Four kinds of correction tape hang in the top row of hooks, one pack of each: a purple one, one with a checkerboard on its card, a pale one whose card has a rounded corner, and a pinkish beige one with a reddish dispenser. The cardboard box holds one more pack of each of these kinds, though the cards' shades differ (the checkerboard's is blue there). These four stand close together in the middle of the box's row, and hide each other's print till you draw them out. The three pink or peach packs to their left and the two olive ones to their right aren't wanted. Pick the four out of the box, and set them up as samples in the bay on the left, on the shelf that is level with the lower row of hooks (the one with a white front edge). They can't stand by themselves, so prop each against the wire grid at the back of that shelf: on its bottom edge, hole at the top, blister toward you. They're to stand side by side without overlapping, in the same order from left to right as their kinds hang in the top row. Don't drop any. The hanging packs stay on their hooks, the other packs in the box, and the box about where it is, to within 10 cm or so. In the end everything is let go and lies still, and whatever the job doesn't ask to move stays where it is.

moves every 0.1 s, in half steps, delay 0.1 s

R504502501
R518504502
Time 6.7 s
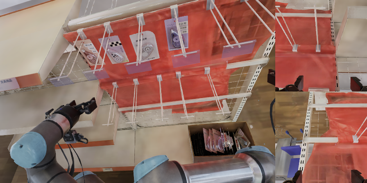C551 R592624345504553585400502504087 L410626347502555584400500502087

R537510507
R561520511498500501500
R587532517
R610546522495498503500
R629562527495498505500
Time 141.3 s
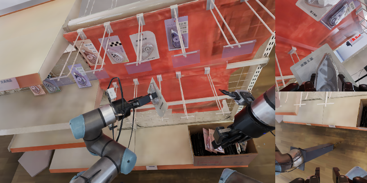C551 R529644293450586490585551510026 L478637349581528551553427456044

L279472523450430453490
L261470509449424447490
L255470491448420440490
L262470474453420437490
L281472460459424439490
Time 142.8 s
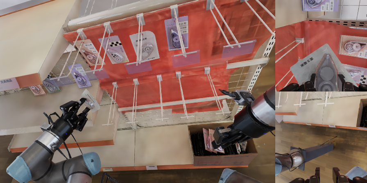C551 R529644293450586490585551510026 L411629345541525588501404527044

L499498498
hold
hold
hold
hold
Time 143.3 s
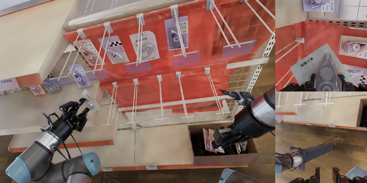C551 R529644293450586490585551510026 L411629344541525588500404527044

L494498509499496498490
L473498535492488490490
L442498572484476480490
L402502616475462467490
L359512658468448453490
L320528691463436442490
L352528656470446452490
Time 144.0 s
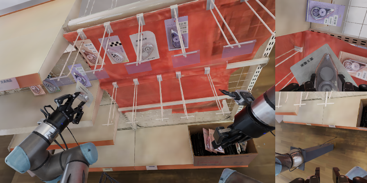C551 R529644293450586490585551510026 L401628356531528591484407534044

L328546669470440445490
L309566672470434444490
L344558637476446453490
L324578643477440449490
L319592638479438450490
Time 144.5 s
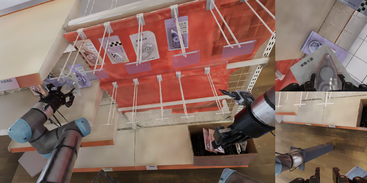C551 R529644293450586490585551510026 L375635381511537592448423537044

L312604634482436448490
L326604619485442453490
L359588590488454464490
L405564560493468476490
L443542534495480486490
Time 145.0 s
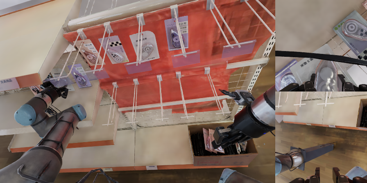C551 R529644293450586490585551510026 L350648399494544590423441524044

L471524518498490493490
L486514509499494496490
L493510504
L497508503
L498506501
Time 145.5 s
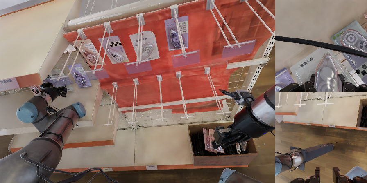C551 R529644293450586490585551510026 L345651402490545589419445519044

L500504502
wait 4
L501502506
L501506513
L502510519
L503512523
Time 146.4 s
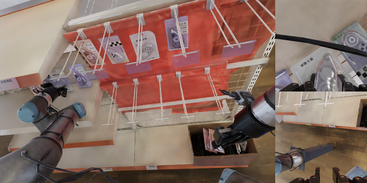C551 R529644293450586490585551510026 L344652403490546588418445519044

L502514525
L502514525
L501514523
L501514521
L500514516
